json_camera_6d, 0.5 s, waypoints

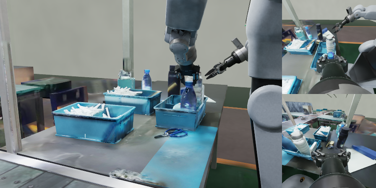R 344 -89 1359, -80 54 27, 17 -22 96, 102. L 197 -42 1036, 25 48 84, 95 7 -32, 36. Camera 352, 0 -98 -20
{"right": {"position": [0.344, -0.089, 1.359], "rotation": [-0.575, -0.813, -0.088, 0.169, -0.223, 0.960], "gripper": 0.102}, "left": {"position": [0.197, -0.042, 1.036], "rotation": [0.208, -0.876, 0.436, 0.946, 0.067, -0.316], "gripper": 0.036}}

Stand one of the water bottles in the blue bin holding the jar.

{"right": {"position": [0.344, -0.089, 1.359], "rotation": [-0.575, -0.813, -0.088, 0.169, -0.223, 0.960], "gripper": 0.102}, "left": {"position": [0.195, -0.036, 1.037], "rotation": [0.210, -0.871, 0.444, 0.947, 0.068, -0.314], "gripper": 0.062}}
